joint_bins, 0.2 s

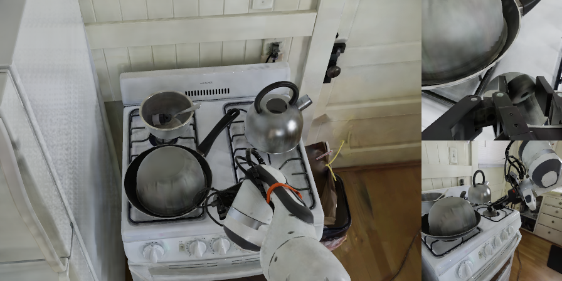R joints -8 -7 4 -139 131 170 43, 574 -71 104, 82 7 -57, 8 -100 0, 32. Camera -37 252 1220, 57 -25 -78, -41 -91 0

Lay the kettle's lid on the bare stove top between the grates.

126 147 126 141 141 123 111 0
